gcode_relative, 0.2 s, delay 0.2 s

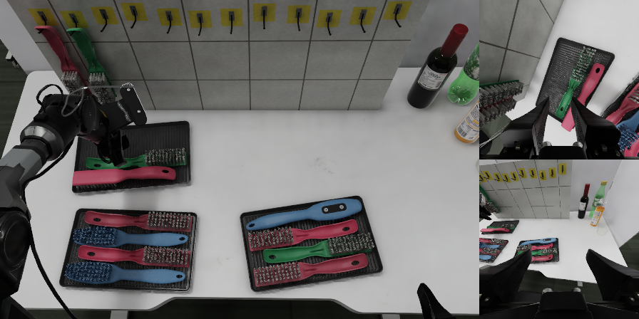R 102 -283 259, 86 16 -48, 13 -99 -10, 99. L 418 285 125, 35 -1 -94, -84 -45 -31, 38. Camera -6 -2 853, 46 4 -89, 3 -100 -3

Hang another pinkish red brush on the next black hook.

T2 G91 G1 X-9.8 Y-1.1 Z-9.2 A1.2 B5.7 C-5.4 S37.7
